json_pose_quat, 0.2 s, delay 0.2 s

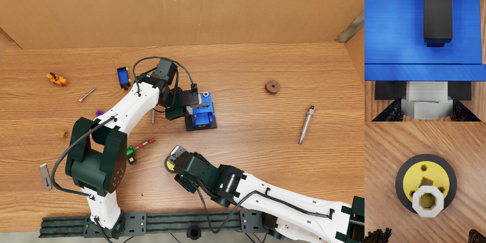R 169 24 89, 32 38 -87, 77 -64 1, 52. L 378 14 91, 5 -52 -85, -100 -8 -1, 31. Camera 62 39 785, 37 -2 -93, -3 -100 1
{"right": {"position": [0.169, 0.024, 0.089], "rotation": [0.106, -0.875, -0.411, -0.233], "gripper": 0.052}, "left": {"position": [0.378, 0.014, 0.091], "rotation": [0.181, 0.706, -0.654, 0.201], "gripper": 0.031}}

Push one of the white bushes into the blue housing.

{"right": {"gripper": 0.053}, "left": {"position": [0.378, 0.013, 0.090], "rotation": [0.181, 0.707, -0.653, 0.200], "gripper": 0.000}}
